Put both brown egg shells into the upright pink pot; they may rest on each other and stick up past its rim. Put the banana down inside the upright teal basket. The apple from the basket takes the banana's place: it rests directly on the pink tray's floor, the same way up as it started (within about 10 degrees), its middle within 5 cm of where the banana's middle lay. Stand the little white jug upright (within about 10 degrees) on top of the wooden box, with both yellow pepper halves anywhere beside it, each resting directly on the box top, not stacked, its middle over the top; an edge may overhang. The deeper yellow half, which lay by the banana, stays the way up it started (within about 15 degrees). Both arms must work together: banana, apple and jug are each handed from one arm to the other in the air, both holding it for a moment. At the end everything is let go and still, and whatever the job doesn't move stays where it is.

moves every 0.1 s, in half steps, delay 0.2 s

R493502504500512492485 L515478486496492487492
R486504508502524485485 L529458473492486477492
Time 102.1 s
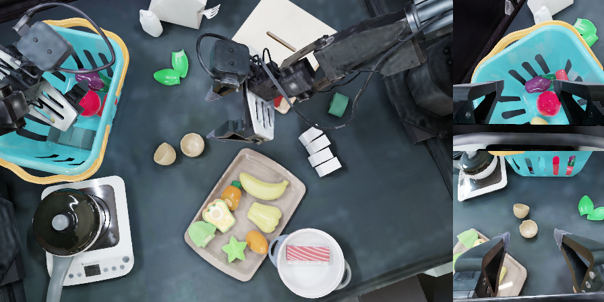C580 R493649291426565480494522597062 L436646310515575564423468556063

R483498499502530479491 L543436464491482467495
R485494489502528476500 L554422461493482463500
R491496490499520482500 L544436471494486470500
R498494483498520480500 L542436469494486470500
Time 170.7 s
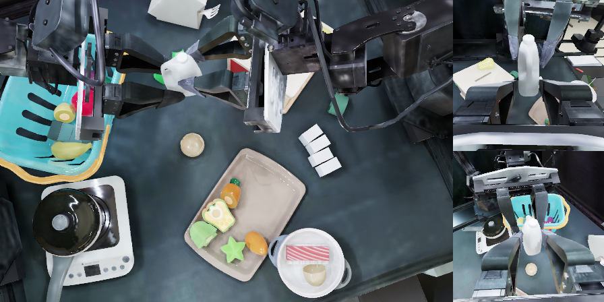C580 R489599291409541503508511599024 L489607290592538504490513599025

L501494501
L503494500
L503494500
L503494500
L503494500
L503494500
L503494500
L501494501
L503496500
R499504499 L501494501
R499504499
R497504500
R497504497
R497506497
hold
R497506497
R497504500
R497506497
R497502497
R496504498
R497506500
R497506497
R497506500
R497504500
R497506497
R497504497
R497506497501498499528
R497506500501500499528
R499506499501500499523
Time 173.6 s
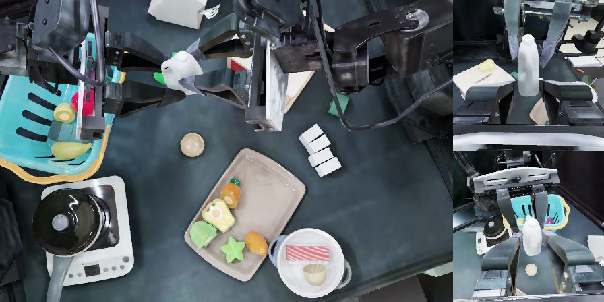C580 R489598291409540503508511599026 L489607290592538504490512599025

R499500501500500500505 L496508498
L496508498
L497508497
L497508497
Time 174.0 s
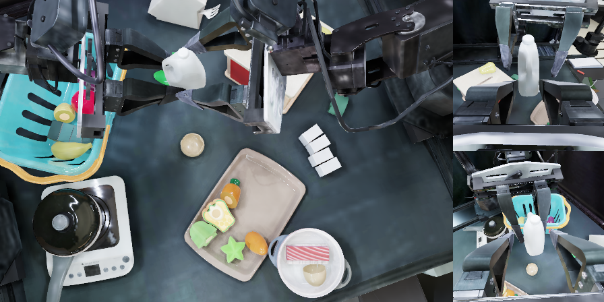C580 R489599291409541503508512599050 L490605290593537505490511599025

R530492503 L483508494497500503490
R558484504501498499500 L468506492
R555488501 L471500492497500503490
R547514484508490488500 L477504516497492514490
R544538471512484475500 L483510532495486524490
R531548460515480469511 L502524547496478531490
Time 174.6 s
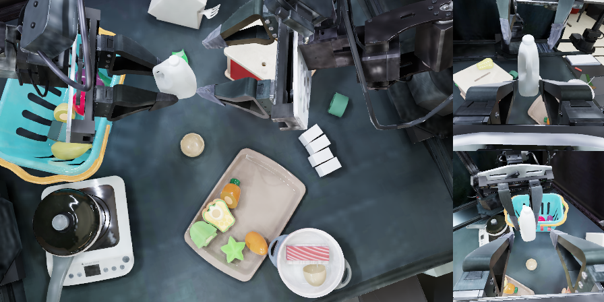C580 R495596291409541502507511599050 L486607288592540503491513599025

R515552457513478469511 L520542555497476532490
R501534469506486480507 L522534539502484523490
R497542467508486479500 L528522539506484516490
R497558462514482474500 L533516551508476514490
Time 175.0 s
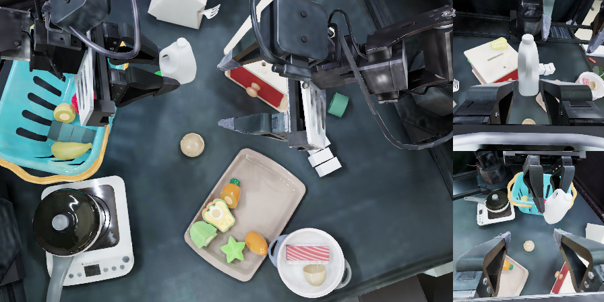C580 R499603285417555496496501600060 L486613295583555511476516596025

R498544469509486481500 L527510541508482509490
R501546466509484478500 L534506542513484505490
R502554460512480472500 L537508555514478503490
R502568452516476467500 L547516563516474499490
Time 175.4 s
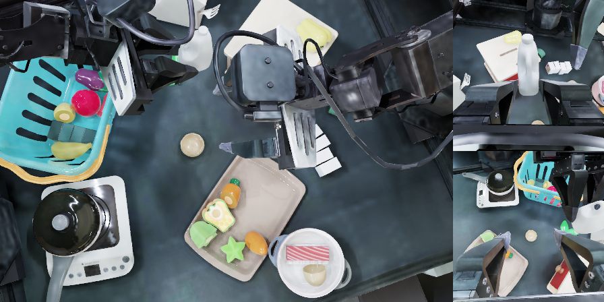C580 R499611280425566493486494599061 L491617302576562521464512593025

R504568448516476464500 L551518564519476497490
R504568448516474464500 L550526563520482492490
R505566449516474464500 L549532559520486492490
R505566449517476465500 L546536553519488488490
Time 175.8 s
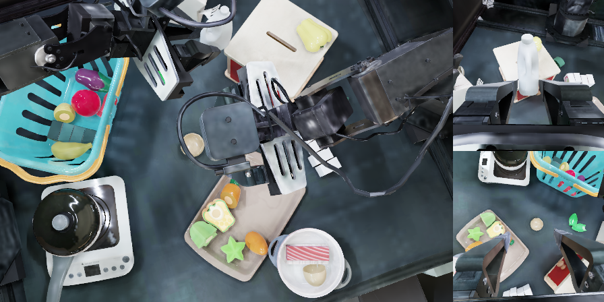C580 R498623273441580492470488595061 L498622312571561536450507587025

R506564451516476467500 L546540547519492488490
R505564449516474467500 L547542539518496484490
R505562449517474465500 L547546533518498484490
R505564449517474465500 L539544521513500485490
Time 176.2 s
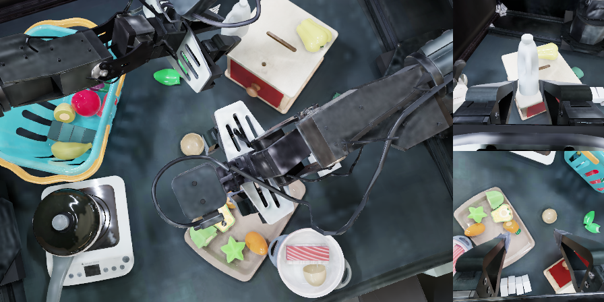C580 R499635265460592494453485587061 L505632320571554546444502583025

R506562451517476465500 L532544511509502486490
R506556454515476469500 L521534502507504490490
R506548459512480472500 L510532499507504496490
R506536465509484478500 L503524500506502497490
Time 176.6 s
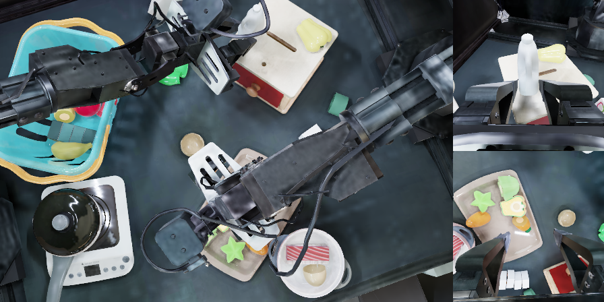C580 R499648257481598501437487577061 L511642324574546550443502582025

R505516479505490487500 L502512496
R505512487502494493500 L500502497
R500512492 L500498497
R502514493 L500500497
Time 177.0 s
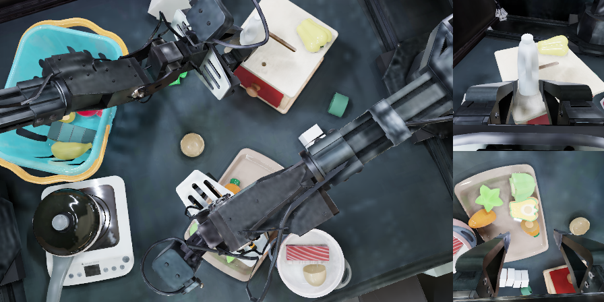C580 R499656252493600506430491570061 L512647325574545550444501583025

R502510493499496499500
R503510494 L502496496
R505510493 L502498496
R502508493 L502496496
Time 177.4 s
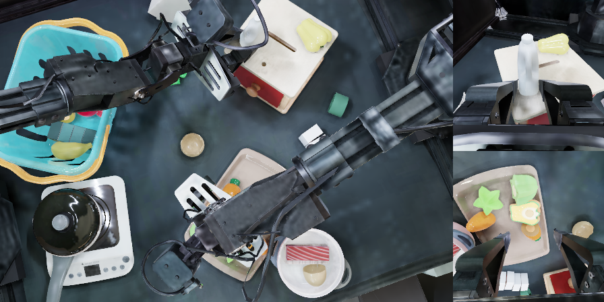C580 R499659252495600507429492569061 L512648325574544550444501583025

R505510493499498499500 L500494497
R506506495 L502494496
R506498495 L500494497
R505492493 L502492496
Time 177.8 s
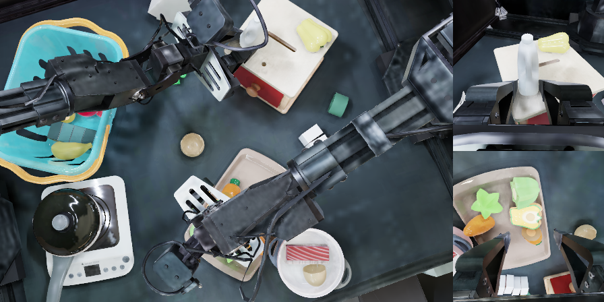C580 R498662251495600507428492569061 L512649325574544550444501583025

R506492495 L502492496
R504492496 L500494497
R503492497 L500492497
R503494500 L501492499
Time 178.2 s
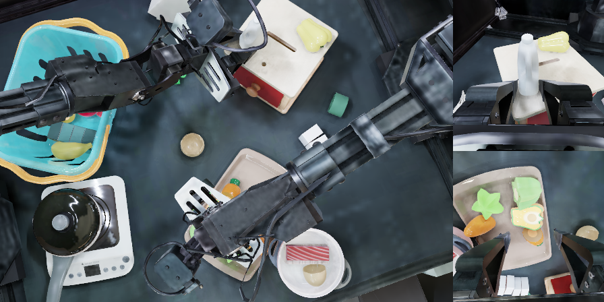C580 R499663251496600507428492569061 L512649324574544550444501583025

R501492501 L500490500
R500494503 L500492500
R500494500 L500490500
L500490500
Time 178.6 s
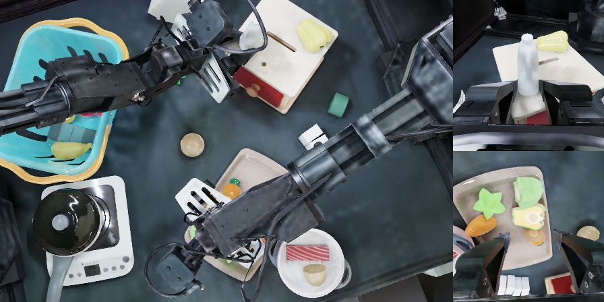C580 R499662251496600507428492569061 L512649324575544550444500583025

L500492500
hold
hold
hold
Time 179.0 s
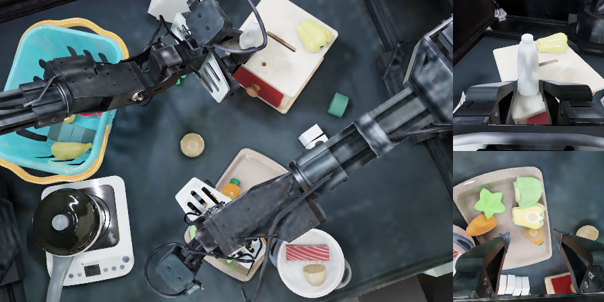C580 R499662251496600506428492569061 L512648324575544550444500583025

R500504497501508499500
R499510496501518499500
R497510494500518500500
R495512491500512500500
R497514494
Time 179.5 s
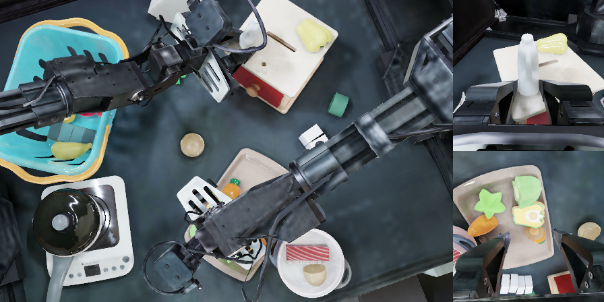C580 R499662251496600507432493573061 L512648324575544550444500583025

R496512496
R496512496
R496512496
R496512498
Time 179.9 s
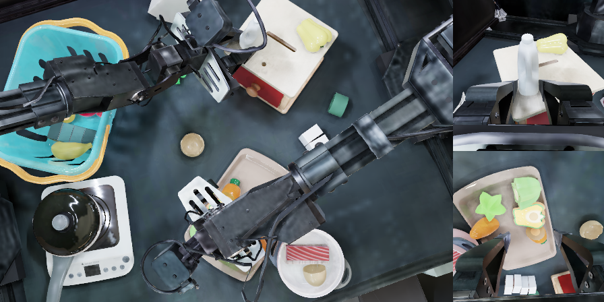C580 R499662250496600507434493575061 L512648324575543550444500583025

R499508499
R499504499
hold
hold
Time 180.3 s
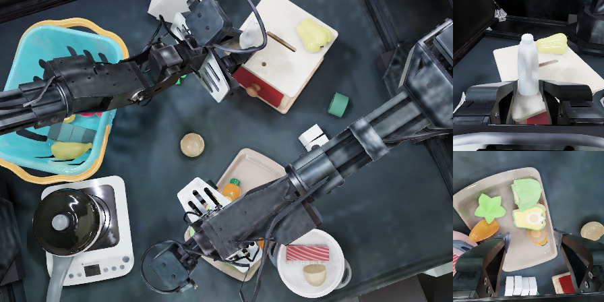C580 R499663250497600507434493575061 L512648324575543550444500583025

hold
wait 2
L500500500500500500526
L500500500500500500526
L500500500500500500521
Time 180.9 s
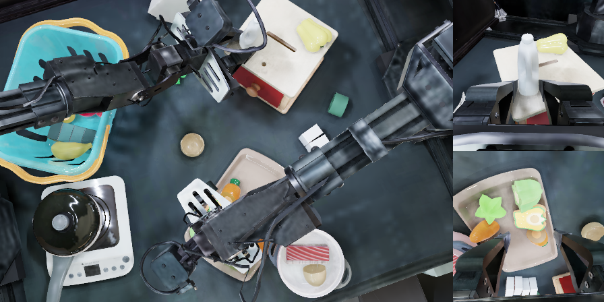C580 R499663250497600507434492575061 L512648324575543550444500583027

hold
hold
hold
hold
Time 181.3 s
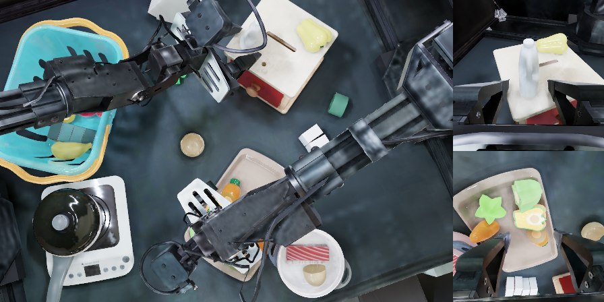C580 R499663250497600507434492575061 L512648324575543550444500583049

R499510501 L482480489
R497520500500502500500 L464458479499498499500
R499518501 L470462482
R500512503 L464472482487494498500
R501508501 L453482478476488498500
R503506503 L448486485468480497513
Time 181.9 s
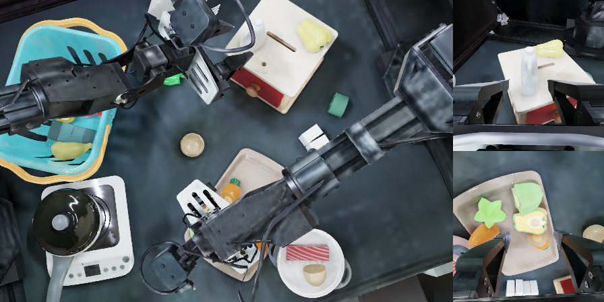C580 R498665249496600507435492576061 L507642321575543550443502582049

R503506503 L452490492462476497513
R503512503 L453498500459472497508
R501520504 L452498501459472497500
R500536506 L452498501460470498500
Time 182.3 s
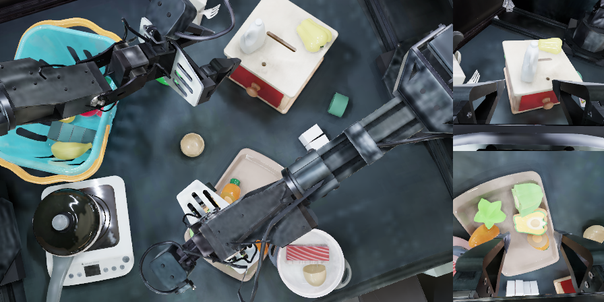C580 R498665249496600507435492576061 L500639317571551549436519574061

R500552508 L450498499460468498500
R502546509 L451498497465470500500
R501536510 L449496498465470500500
R501520510 L448494496465468500500
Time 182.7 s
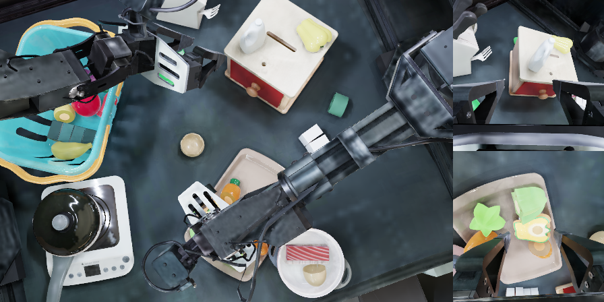C580 R498671249496600507435493575061 L493637315565560547425538555062

R500510508 L446494498465466500500
R500504508501502499460 L446494495467464500500
R500504508501502499460 L447494492467466500500
R494476503497502503460 L447494492469466502500
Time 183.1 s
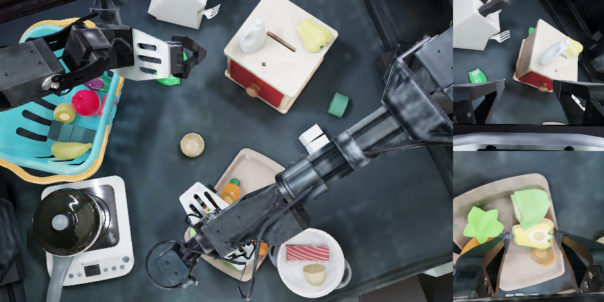C580 R498674249496600507435492575058 L485634313557569544418549530062

R486446499495502507460 L447500492470466503500
R486444497495502507460 L462504497479474503500
R497428511497504506490 L462506500481476503500
R512422530499506501490 L460506498480472502500
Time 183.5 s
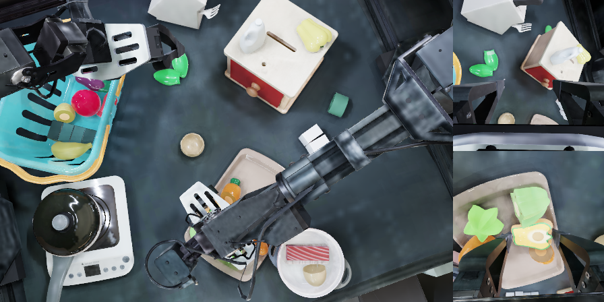C580 R498672250496600507435492575056 L478632311550576541416554504062

R513428534 L462506500481476503500
R516440547499508501490 L458508498481472503500
R523448560500510500490 L455514495476466503500
R527448568500512500490 L448514496474460505500
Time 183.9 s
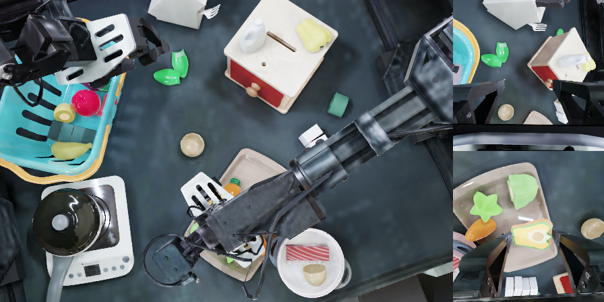C580 R500663253496600507436492577056 L473631309545580540417554486062

R528450572500514500490 L446518495473458506500
R530452573500514500490 L446520495476458506500
R531454575500514500490 L448520496476458506500
R531456575500514500490 L446522495477458508500
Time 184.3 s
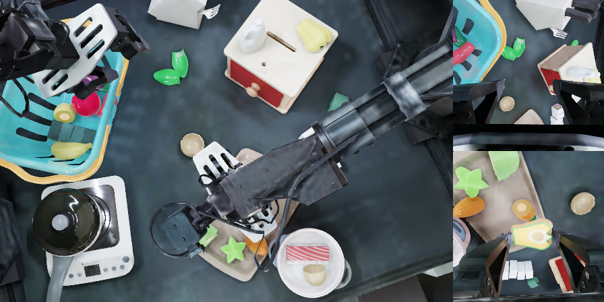C580 R505656263497600508441492580056 L465631307537585537424550459062

R530458573500514500490 L448522496477456508500
R531460575499514501490 L444522495478456509500
R532462576499514501490 L445520494480456508500
R534466578497512500490 L444518495481456509500
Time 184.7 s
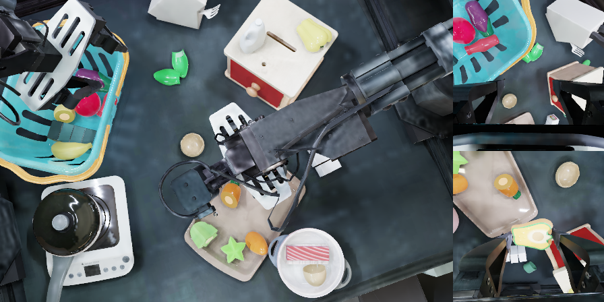C580 R510649275498600508448492585056 L458632305528590533437543435062

R536470578499512499490 L445520494481456509500
R535476579500512500490 L445518494483454511500
R538480579500512500490 L445520491483454511500
R539484578500512500490 L445518491484454512500
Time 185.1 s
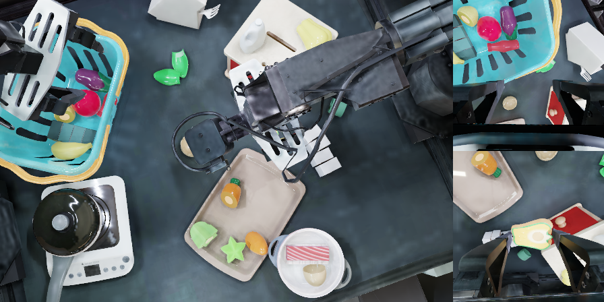C580 R515643288498600508454492589056 L450632303518594529457535417062

R538486579500512500490 L445520491484454512500
R538488579500512497490 L452524492485452514500
R538488579500512497490 L456530494487452512500
R534504569500510497490 L466538496487454512500
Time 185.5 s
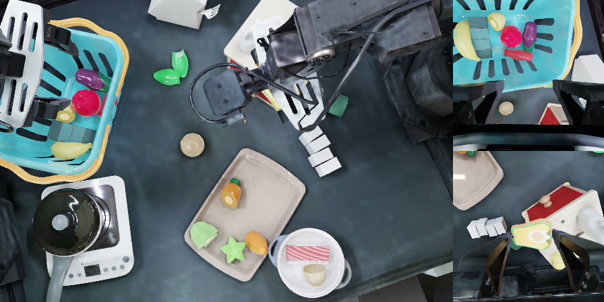C580 R521640301498600508461492592056 L443633301508596525481526405062

R530518556499508499490 L472546499487454515500
R520536533 L479560501488452516500
R511546517 L483566502488452516500
R504538507 L486574502491466514500
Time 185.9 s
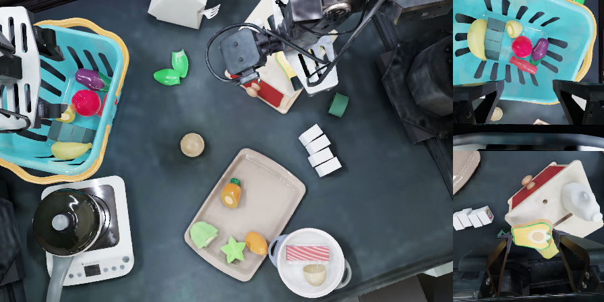C580 R526641312499600508466492594056 L439636300499598521508521403062

R503528503 L487576501492480512500
R504522504 L486572502494486511500
R504518504 L487554501494492511500
R504512504 L487546501494496508500
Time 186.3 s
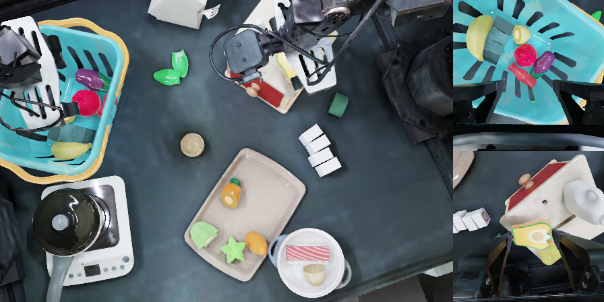C580 R527645313498600508467492594056 L437645301492598517527519405062

R504512504 L487544501495496507500
R504510504 L487546501495496507500
R503508503 L484542501494498508500
R503504503 L484538501494498508500
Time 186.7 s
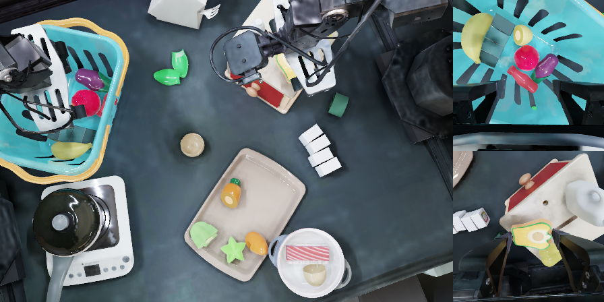C580 R527646313498600508467492594056 L437650302491598517528519406062

L483538502494496508500
L483538502495496507500
L483536502495496507500
L482532501494496508500
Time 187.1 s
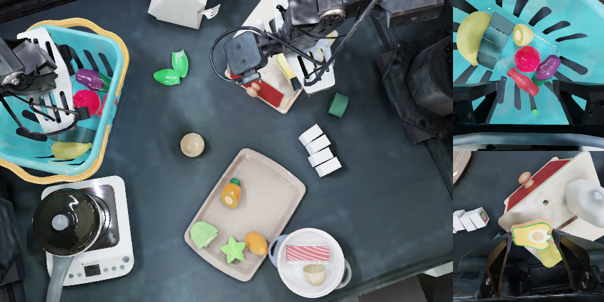C580 R527647313499600508467493594056 L437654302491598517528518406062

L483526499494496508500
L485522498494498508500
L486520499495498507500
L486520499495496507500
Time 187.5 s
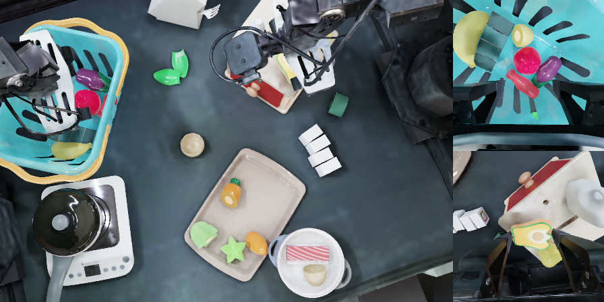C580 R527647313499600508467493594056 L437655302491598517528519406062

L486520499495496507500
L489516500497498506500
L492510500
L496504498
hold
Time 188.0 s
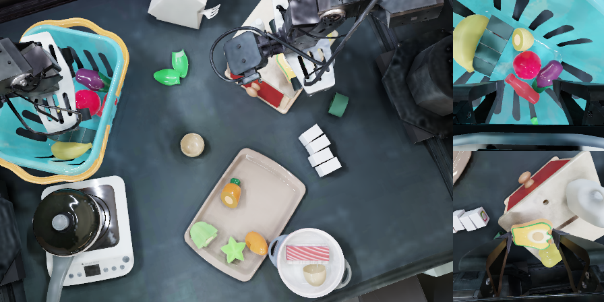C580 R527647313499600508467493594056 L436657302489598515528518406062

hold
hold
hold
R499500499500500500514 L497524500497502500500
R499500499500500500506 L493544504496504501500
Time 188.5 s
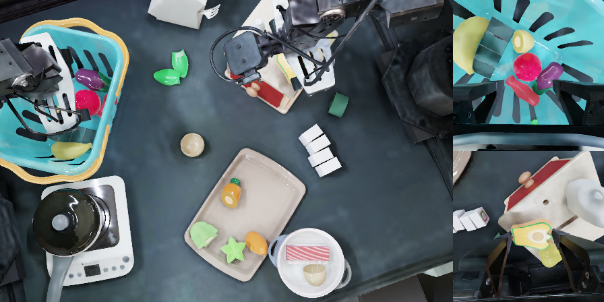C580 R527647313499600508467493594056 L435658302488598515528518406062

R499500499500500500505 L491556508
L494556508
R493470495500502506500 L494548505
R488442492498502510500 L494538505
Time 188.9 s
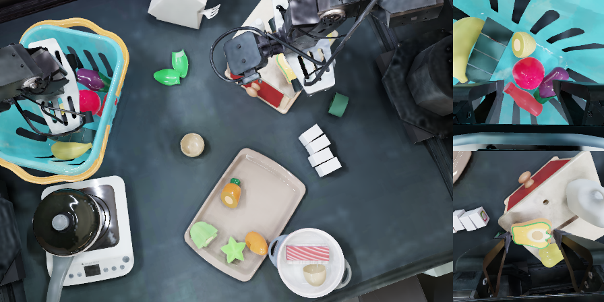C580 R527647313499600508467493594060 L434665303487598513527516405062

R481426491497500514500 L497530506
R473428471491502522500 L498516504
R467436452486500529500 L500508503
R457444436482500536500 L500502500501500499460
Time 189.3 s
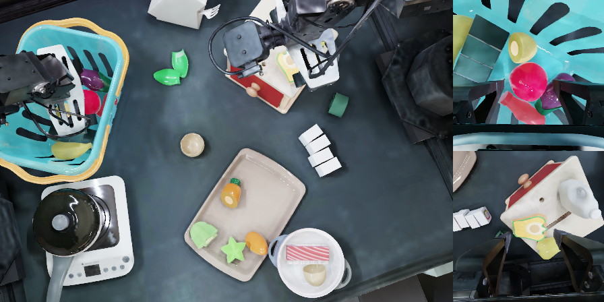C580 R526640313496600507468493594060 L433672304487598513526516405062

R453450429480500540500 L499500501501500499460
R452454430478502542500 L501498501501500499460
R453458429477502540500 L501498501501500499460
R458462430479502539500 L507470505503500497460
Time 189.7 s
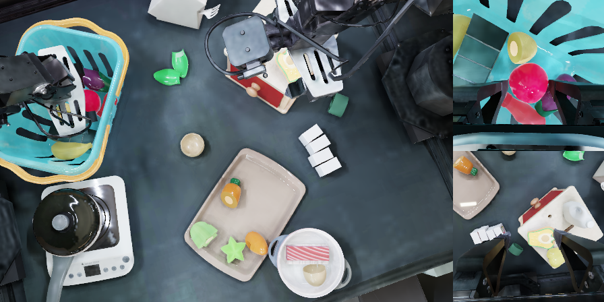C580 R520632303477597497470496595060 L433672304488598513526516405051

R459464429479502539500 L517440509506500495490
R472474452486500526500 L518446508505500493490
R476476457488498522500 L521436502503502494490
R476474459486502524500 L520422495
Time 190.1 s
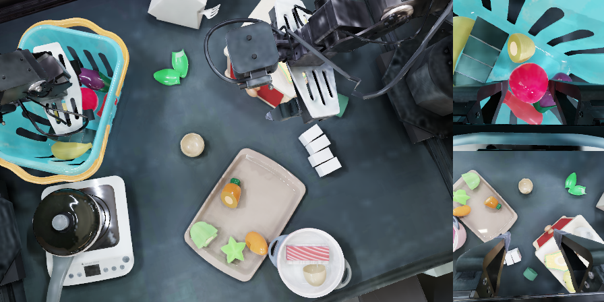C580 R513626293457589487472501596060 L433668304488598514528517405051

R474470454485502528500 L520410492
R469470452486500526500 L523408490504506496490
R464472455489498524500 L523406490504508496490
R464476457489500521500 L522406488504508496490
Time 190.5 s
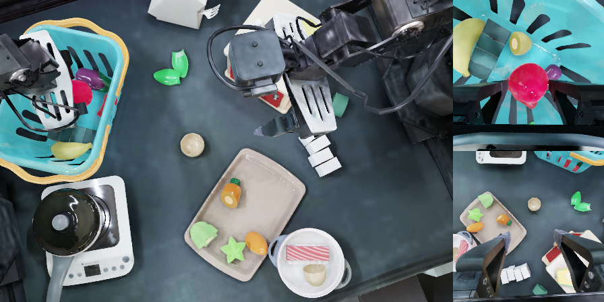C580 R508623286445582481473505596060 L434657303488598514528517406051

R465484467494500514500 L519406491506520495490
R466486475497498508500 L519404491509534492490
R474486483497498506500 L516432496507528493490
R484486488 L530450491507530490490
